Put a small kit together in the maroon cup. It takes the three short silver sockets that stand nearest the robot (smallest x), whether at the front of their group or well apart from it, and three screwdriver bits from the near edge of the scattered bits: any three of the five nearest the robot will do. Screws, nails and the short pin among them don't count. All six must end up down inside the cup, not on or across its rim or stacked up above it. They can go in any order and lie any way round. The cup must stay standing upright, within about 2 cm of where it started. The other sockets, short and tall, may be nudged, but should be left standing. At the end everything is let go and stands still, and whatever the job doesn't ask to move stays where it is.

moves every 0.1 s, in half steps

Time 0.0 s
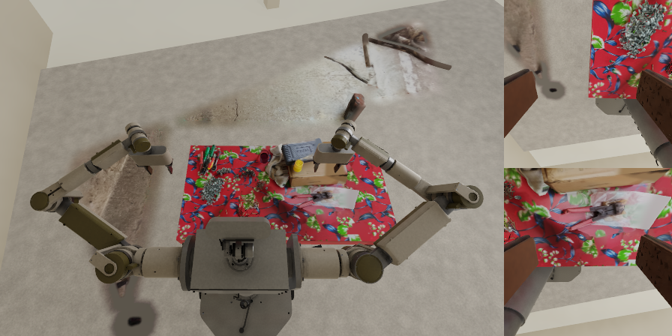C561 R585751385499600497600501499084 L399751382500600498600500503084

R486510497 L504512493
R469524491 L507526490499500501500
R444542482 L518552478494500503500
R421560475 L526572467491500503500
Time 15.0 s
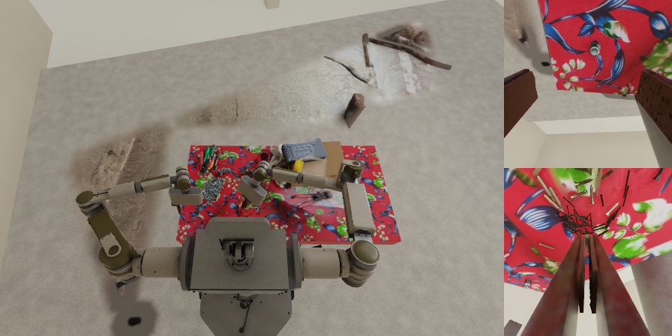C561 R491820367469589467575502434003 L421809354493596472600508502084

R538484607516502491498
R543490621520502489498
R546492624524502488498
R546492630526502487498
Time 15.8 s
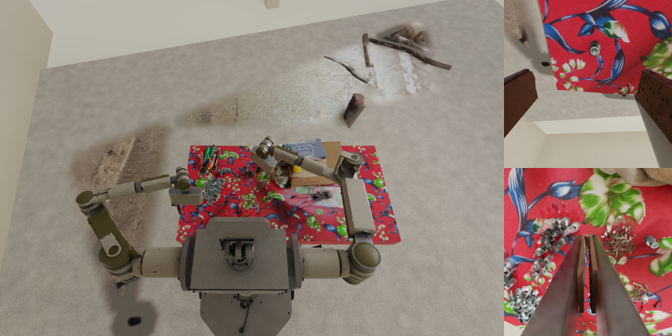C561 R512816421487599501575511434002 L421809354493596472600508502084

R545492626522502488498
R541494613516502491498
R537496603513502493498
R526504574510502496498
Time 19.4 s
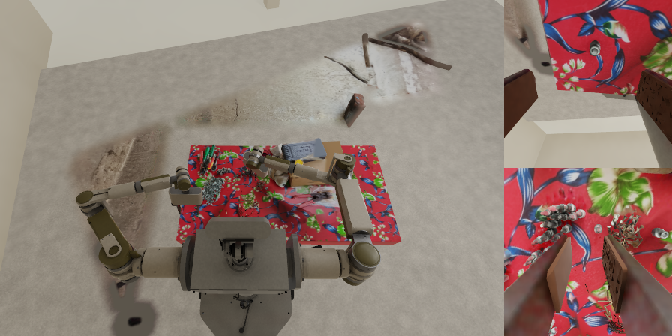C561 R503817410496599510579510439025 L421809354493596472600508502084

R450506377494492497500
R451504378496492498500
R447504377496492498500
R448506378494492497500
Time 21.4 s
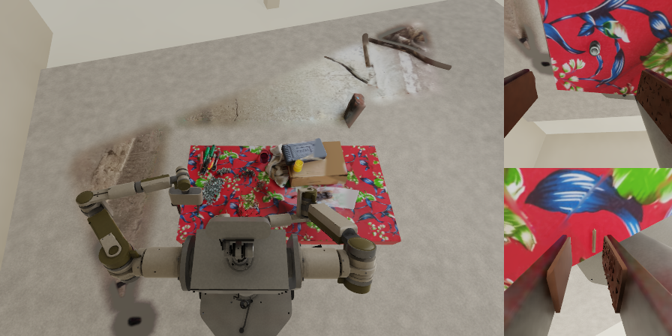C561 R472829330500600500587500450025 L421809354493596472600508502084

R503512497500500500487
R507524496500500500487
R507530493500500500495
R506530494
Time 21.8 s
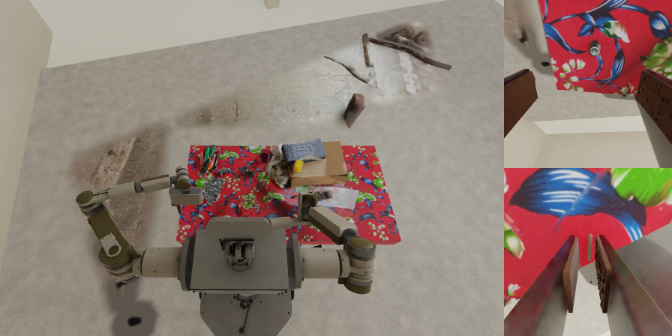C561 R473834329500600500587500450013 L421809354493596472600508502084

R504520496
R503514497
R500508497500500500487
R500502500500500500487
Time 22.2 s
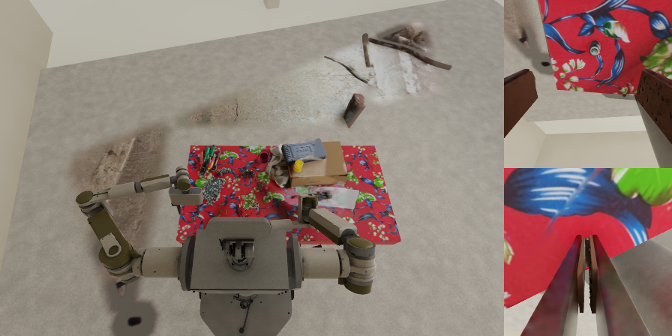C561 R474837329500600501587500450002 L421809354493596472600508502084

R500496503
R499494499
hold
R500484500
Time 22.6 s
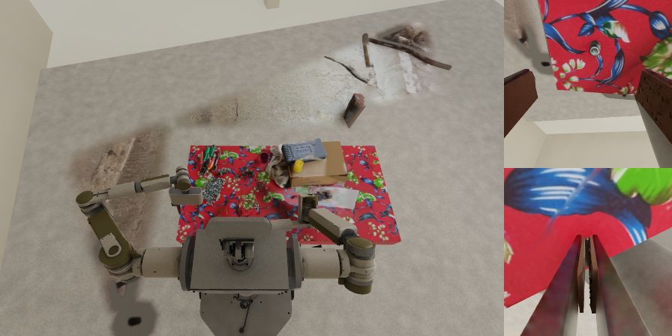C561 R474836329500600500587500450003 L421809354493596472600508502084

R500466500
R503438509
R505418517
R517434547504500502498
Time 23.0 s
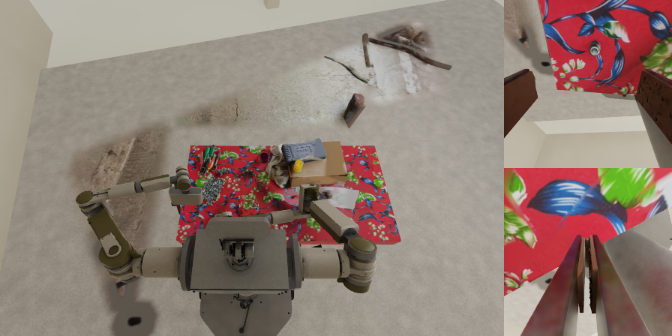C561 R475823331500600500587500450003 L421809354493596472600508502084

R526456574507500502498
R541478607
R548492626504502502498
R554496636507504502498
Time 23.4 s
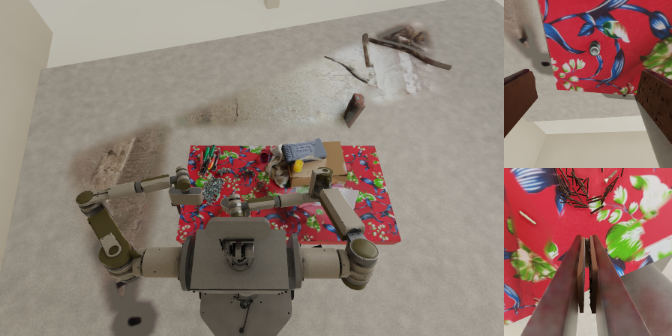C561 R483818352498600503587503450003 L421809354493596472600508502084

R554496633507502502498
R554498633506502500498
R556498632506502500498
R554496630507502502498
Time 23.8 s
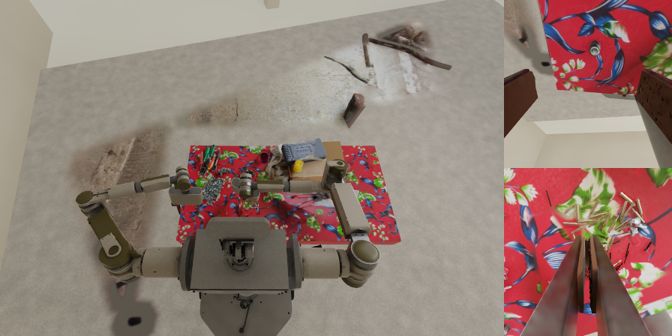C561 R494818380497600507586506450003 L421809354493596472600508502084

R554496630507502502498
R552496630
R552496630504502502498
R553496629506504503498
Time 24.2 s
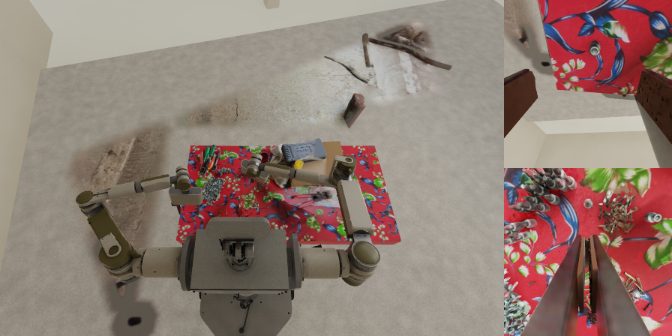C561 R504818407496599511586509450003 L421809354493596472600508502084

R553498629506504503498
R552496627
R553496626504502499498
R546498616
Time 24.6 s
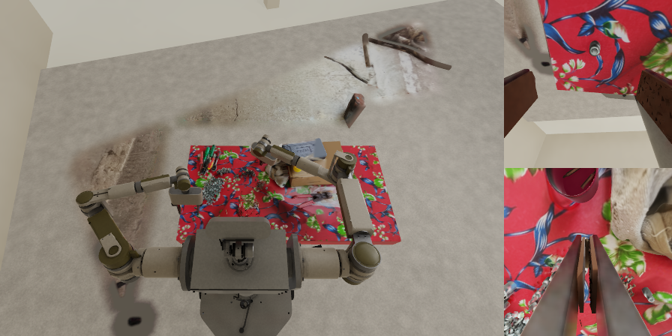C561 R516817434495599514586511450003 L421809354493596472600508502084

R537500600503502500498
R524506571
R513514543
R502514523
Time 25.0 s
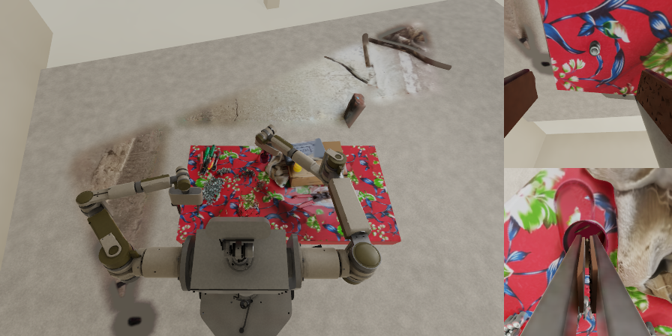C561 R521818448495599515585512449003 L421809354493596472600508502084

R500512508
R499508501
R500502500
hold
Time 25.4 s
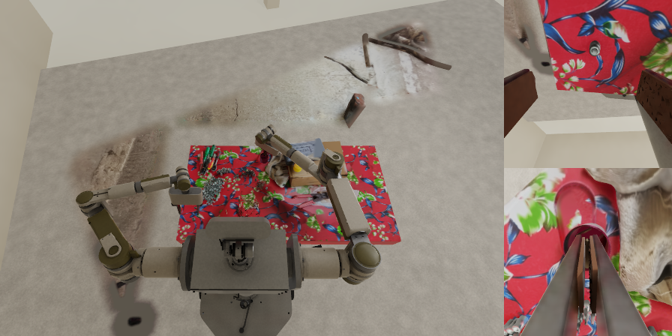C561 R522820449495599515585512449003 L421809354493596472600508502084

hold
R497514497
R496526493
R497532497
R497536503
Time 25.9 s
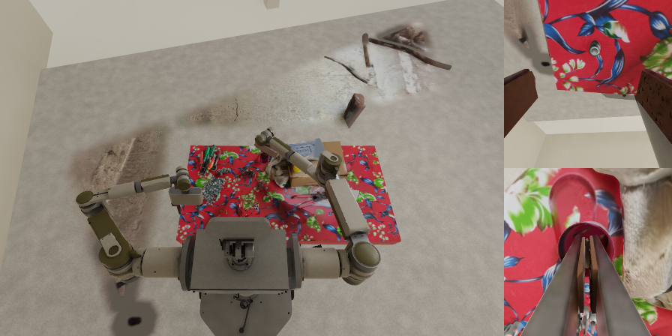C561 R521825449495599515585512449003 L421809354493596472600508502084

R497532503
R496526501
R497512500501500501514
R499504499501500501507
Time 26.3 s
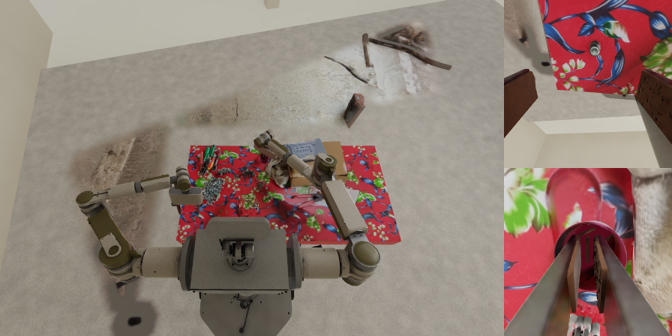C561 R520829449495599516585513450010 L421809354493596472600508502084

hold
hold
hold
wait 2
R504492504
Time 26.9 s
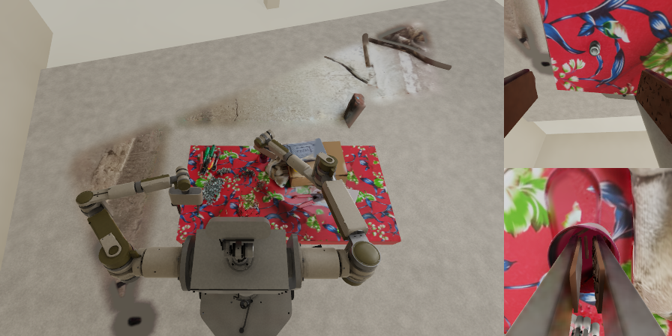C561 R520829449494599516585513450008 L421809354493596472600508502084

R508484509
R506466506
R501452501
R503446492497500500500
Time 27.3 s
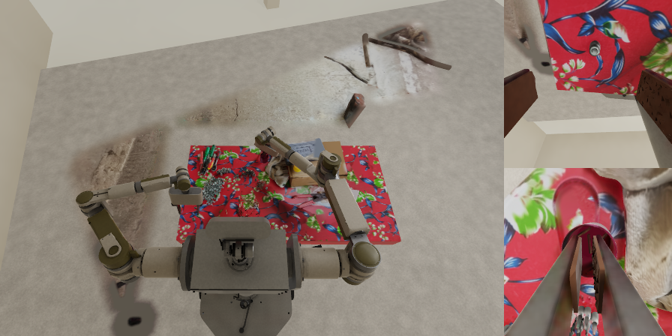C561 R521822449494599515585513449008 L421809354493596472600508502084

R503448480
R504466444496502498500
R510482408492504497500
R513492389490504495526
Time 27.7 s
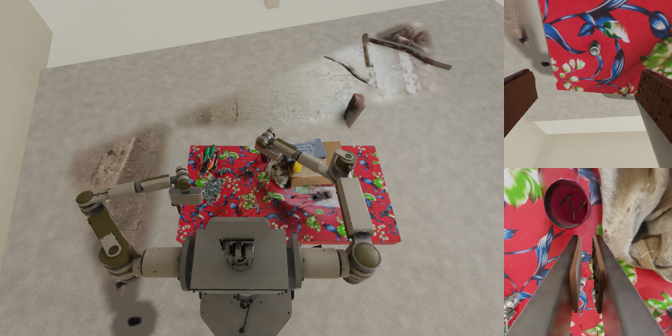C561 R521815438495599511584510447008 L421809354493596472600508502084

R512496376489504497526
R508498371489502497507
R513500377489504497500
R506516398493502498500
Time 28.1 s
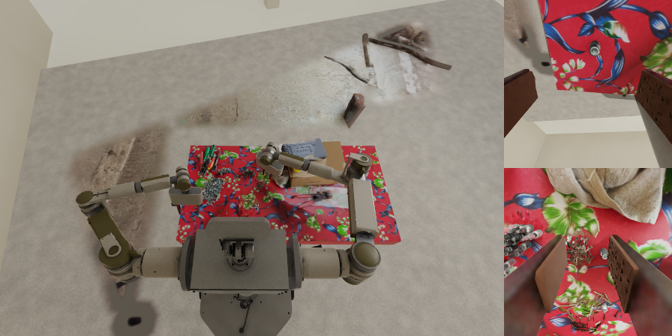C561 R523815408499600502582502443034 L421809354493596472600508502084

R506532425496500498500
R504540458
R500542483
R500530494
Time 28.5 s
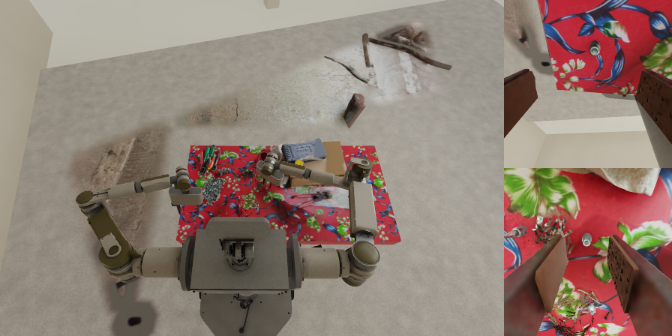C561 R524823400500600501582501443034 L421809354493596472600508502084

R500518497
R500508500
hold
hold
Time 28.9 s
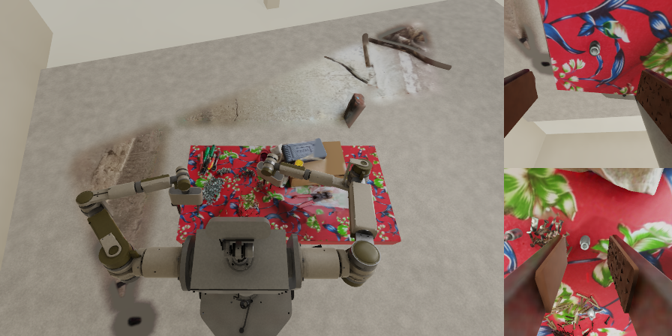C561 R525825400500600500582500443034 L421809354493596472600508502084

hold
R496514498500500500486
R493528498501500501486
R493534496501498501495
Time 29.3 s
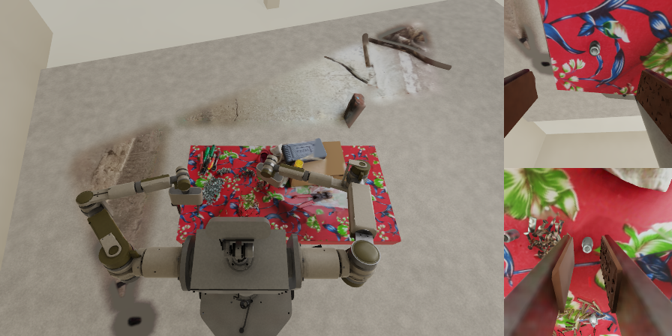C561 R524828400499600501582501443021 L421809354493596472600508502084

R497534497
R497524497
R499516499
R500508500499500501479
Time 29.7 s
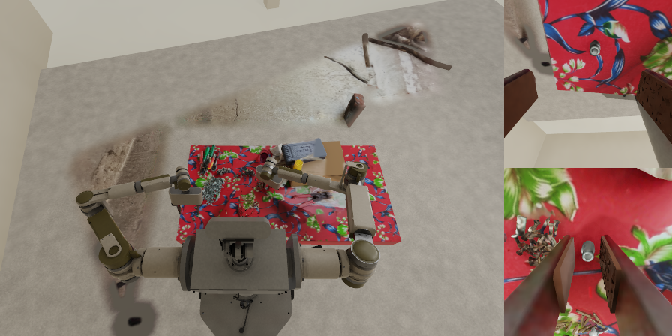C561 R523833400499600501583501444021 L421809354493596472600508502084

R500504500500500500479
R500500500500502500492
R499500499500500500492
R501500501500500500492
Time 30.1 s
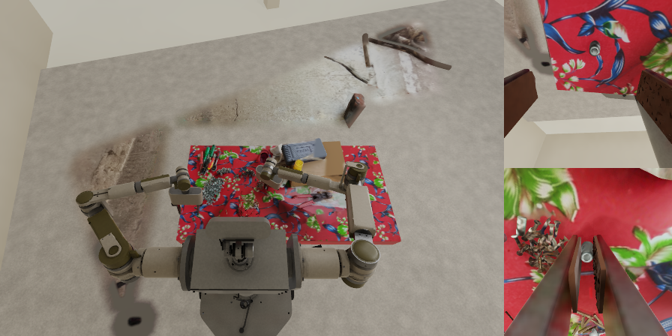C561 R523833400499600501583502444009 L421809354493596472600508502084

R500484500
R501470501
R500444508
R501424513504500502492
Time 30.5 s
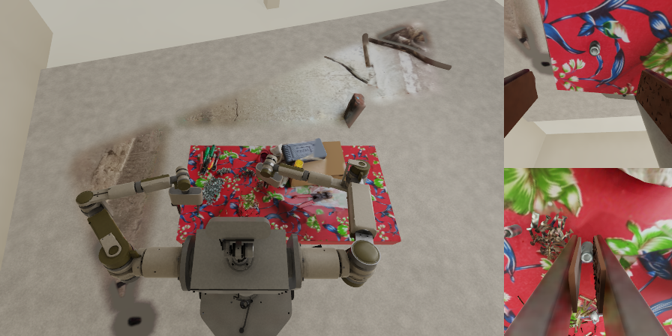C561 R523827400498600501583502444009 L421809354493596472600508502084

R499434540507500502492
R500448564507500502492
R496470592508502503492
R497486616511502503492
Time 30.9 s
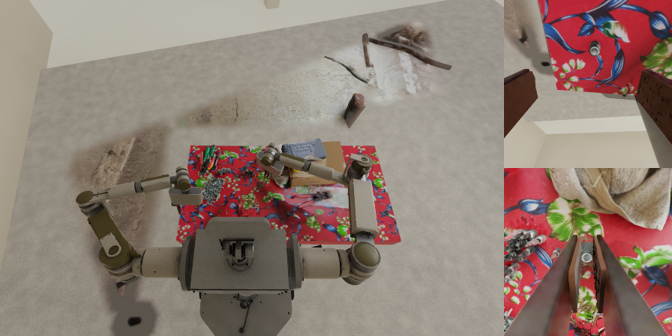C561 R523816416497600507582507443009 L421809354493596472600508502084

R497490622510500502492
R494492622508500503492
R497496610506502503492
R493498592504502502492
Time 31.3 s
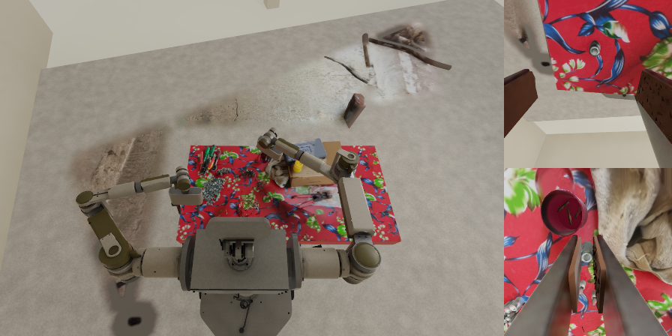C561 R523815441495599513582511444009 L421809354493596472600508502084

R497506564
R492512538501500501492
R495512518
R498512507
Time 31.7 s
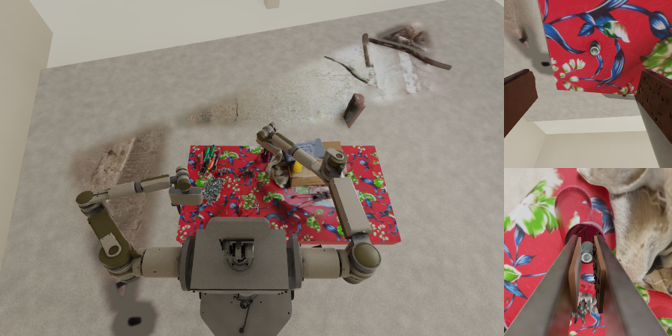C561 R522816449494599514582513444009 L421809354493596472600508502084

R499506501
hold
hold
hold
R496508498
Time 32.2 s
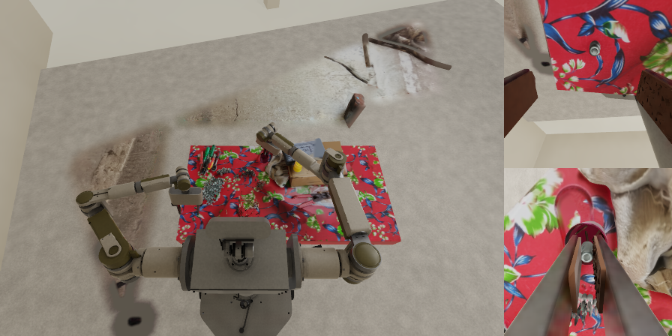C561 R522817449494599514582513444009 L421809354493596472600508502084

R493516496501498501492
R496522496
R497524500
R499524501
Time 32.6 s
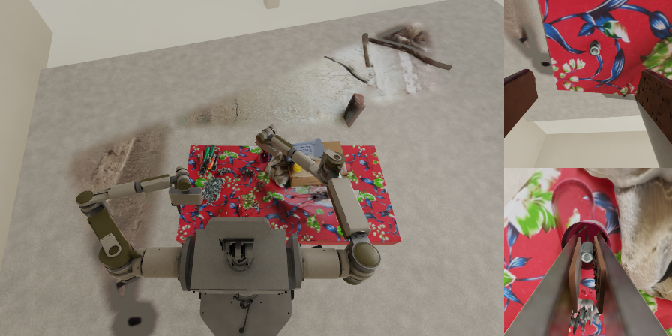C561 R521821449494599514582514444009 L421809354493596472600508502084

R499522501
R496524501
R497524503
R499522501
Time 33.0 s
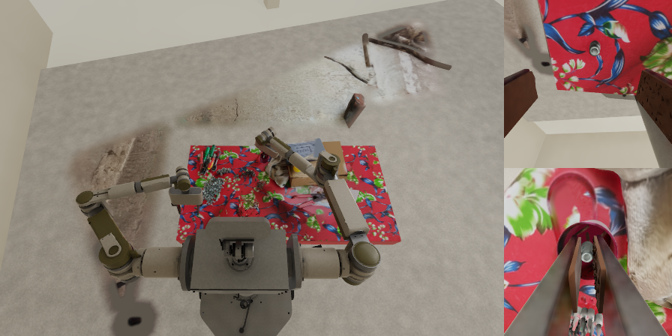C561 R521826449493599514582514444009 L421809354493596472600508502084

R497520500
R497512500500500500514
R499502499500500500505
hold
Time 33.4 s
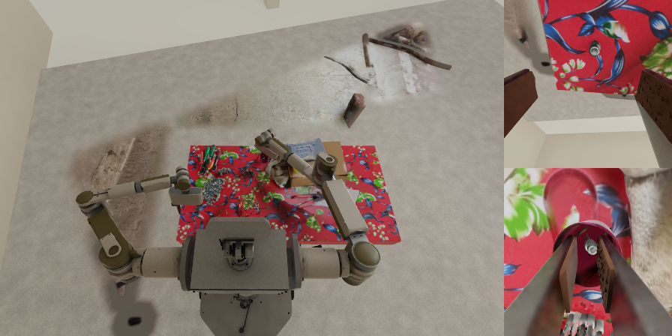C561 R520828449493599514582514445016 L421809354493596472600508502084

hold
hold
hold
hold
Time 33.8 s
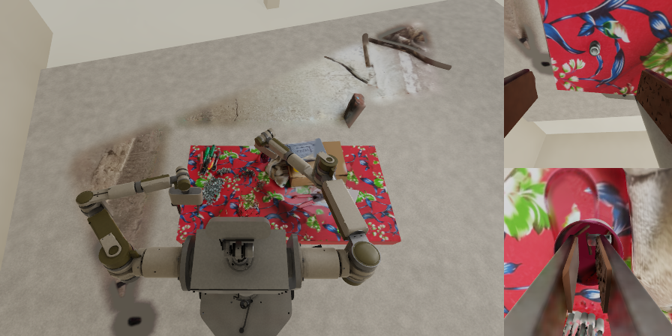C561 R520828449493599514582514445013 L421809354493596472600508502084

R504492504
R510484507
R506472503
R501456501
R506444489497500500500 L500510500500508497460
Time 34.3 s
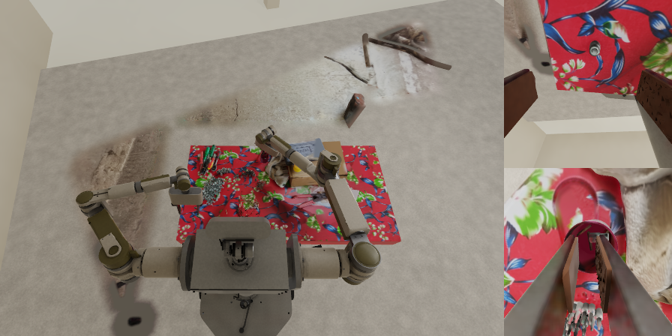C561 R521821449493599514582513445013 L421809354493596472600508501074

R515440475496500498500 L501520499499518496460
R534440446494500497500 L503530497497534491471
R547444419493500496500 L504536496496550487486
R559448408490500495540 L503536494495552486495
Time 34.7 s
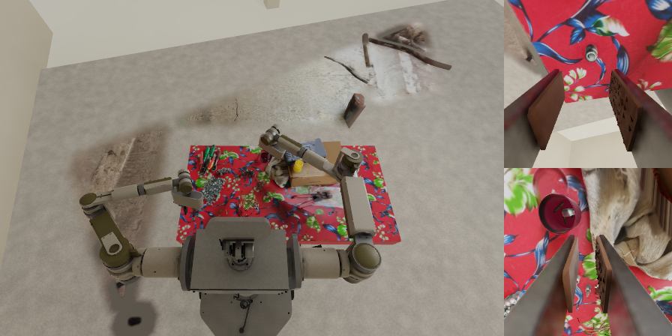C561 R527809435496600508583508444024 L421816353492596473596500471037

R558450404490500495540 L504536496495550486500
R558450407492500494540 L503536497497528494500
R552452412492500497530 L502532496
R541462430496500498514 L500524497
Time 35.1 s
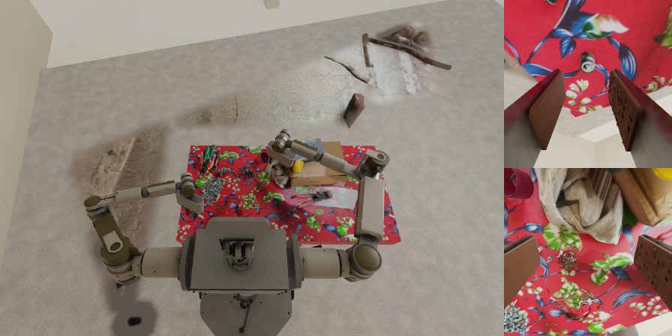C561 R538799415499600501583502444082 L422823353491596473589495455036

R532472450499500499500 L499516499
R518486475 L500506500
R504496496
hold
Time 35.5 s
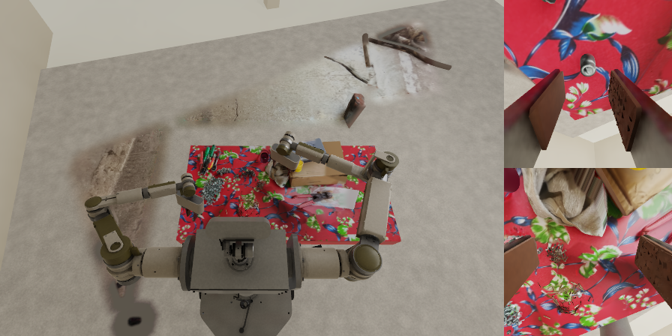C561 R541797410499600501583501444083 L422824353491596472589495455036

hold
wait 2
L501516499500500500489
L503530497500500500489
L502532496
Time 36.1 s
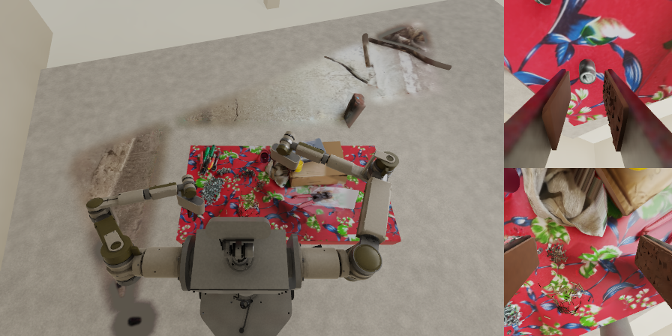C561 R541797410499600501583501444083 L422828353491596473589495455026

L502530496
L500522497
L500514497
L500508500500500500474
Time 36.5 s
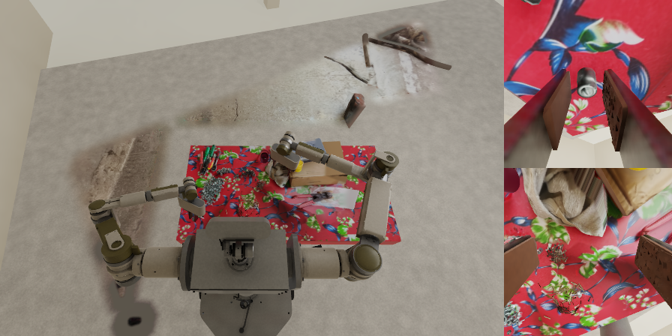C561 R541797410499600501583501444083 L422832352491596472589495455020

L500502500500500500474
L500500500500500500486
L500500500500500500486
L500500500500500500486
L500482500
L500464500
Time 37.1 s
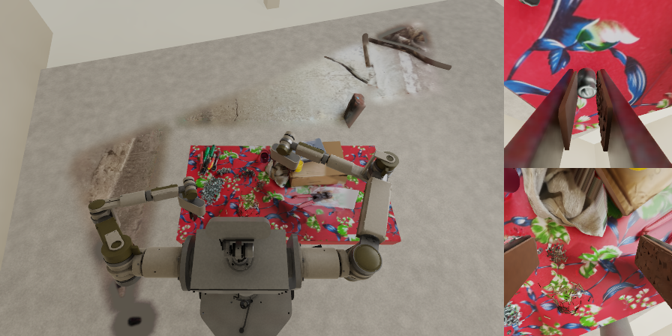C561 R541797410499600501583501444083 L423830352491596472589495455015

L507438507506502497490
L512420516509502495490
L536436541512504492490
L556460560516506491490
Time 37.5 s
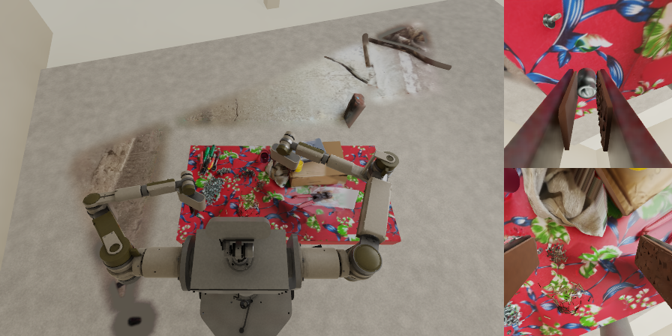C561 R541797410499600501583501444083 L428817358495598479588494453015

L581480580519506488490
L595492595522508488490
L597498593523508486490
L598498595523508484490
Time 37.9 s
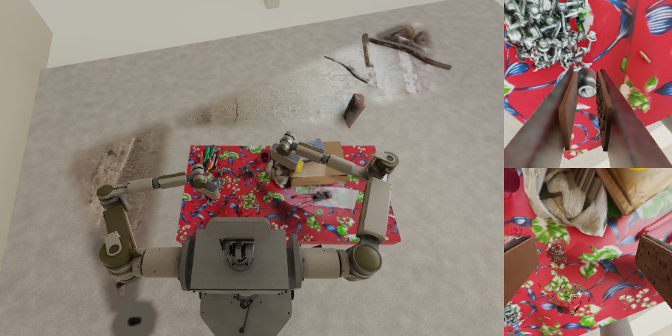C561 R541797410499600501583501444083 L447815378505600495585493447015

L599498593524510485490
L598498595524510485490
L598498595524508485490
L601498595526508484490
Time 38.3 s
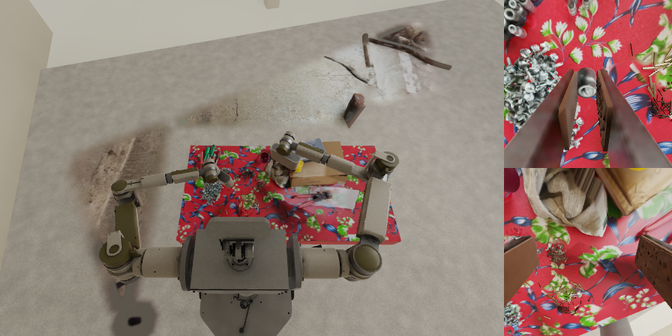C561 R541797410499600501583501444083 L469815399517597514580494441015

L602498593525510482490
L597498590523508484490
L598498595523508486490
L599500593523508486490
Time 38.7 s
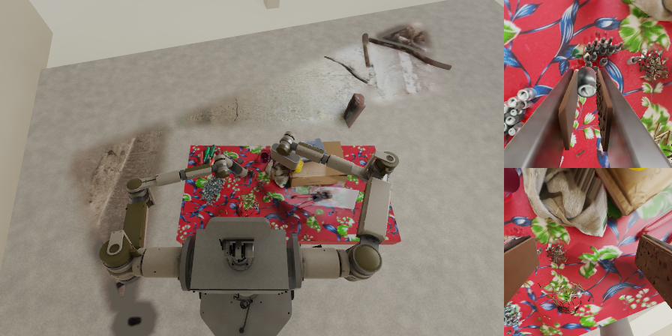C561 R541797410499600501583501444083 L490814420530590530576496435015

L602498593520508486490
L601500592517506489490
L594500585514504492490
L586500576512504492490
